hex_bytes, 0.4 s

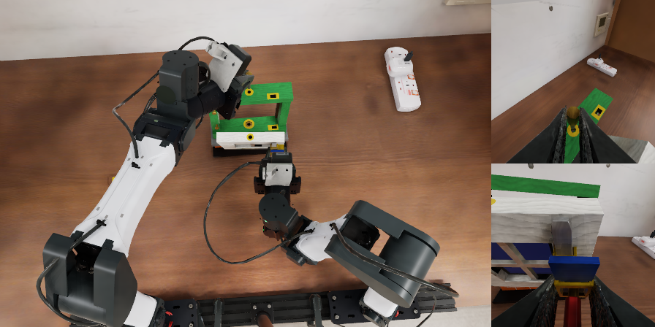R 69 765 321, 4 11 99, 100 -7 -3, 31. L -3 613 425, 66 37 65, 70 0 -71, 12. Camera 909, 0 93 36, 100 1 0

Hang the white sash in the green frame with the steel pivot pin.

8038007FF802800807FFF800800800800800800FFF
